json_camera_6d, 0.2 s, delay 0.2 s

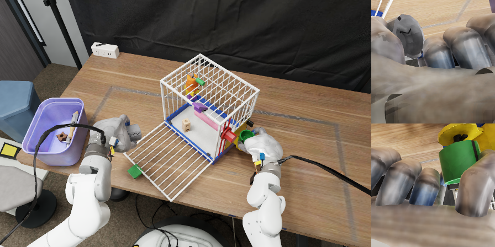R 227 62 935, -40 -4 91, -82 45 -35, 52, tips -51 -139 220, -57 -213 221, -19 -163 137, 1 -168 131, 22 -172 125. L -186 39 832, 15 27 95, -42 -85 31, 50, tips -46 134 216, -49 207 218, -11 152 137, 10 155 132, 31 158 127. Camera 880, 0 -60 -80
{"right": {"position": [0.227, 0.062, 0.935], "rotation": [0.401, 0.892, 0.211, -0.823, 0.451, -0.346], "gripper": 0.052, "thumb": [-0.051, -0.139, 0.220], "index": [-0.057, -0.213, 0.221], "middle": [-0.019, -0.163, 0.137], "ring": [0.001, -0.168, 0.131], "little": [0.022, -0.172, 0.125]}, "left": {"position": [-0.186, 0.039, 0.832], "rotation": [-0.893, 0.449, 0.016, -0.423, -0.853, 0.306], "gripper": 0.050, "thumb": [-0.046, 0.134, 0.216], "index": [-0.049, 0.207, 0.218], "middle": [-0.011, 0.152, 0.137], "ring": [0.010, 0.155, 0.132], "little": [0.031, 0.158, 0.127]}}

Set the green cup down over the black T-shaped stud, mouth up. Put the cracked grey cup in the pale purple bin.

{"right": {"position": [0.224, 0.058, 0.937], "rotation": [0.408, 0.887, 0.214, -0.818, 0.460, -0.346], "gripper": 0.032, "thumb": [-0.051, -0.139, 0.220], "index": [-0.056, -0.212, 0.221], "middle": [-0.019, -0.163, 0.137], "ring": [0.001, -0.168, 0.131], "little": [0.022, -0.172, 0.125]}, "left": {"position": [-0.306, 0.000, 0.839], "rotation": [-0.827, 0.535, -0.171, -0.559, -0.814, 0.159], "gripper": 0.032, "thumb": [-0.046, 0.133, 0.216], "index": [-0.049, 0.207, 0.218], "middle": [-0.011, 0.152, 0.137], "ring": [0.010, 0.155, 0.132], "little": [0.031, 0.158, 0.127]}}
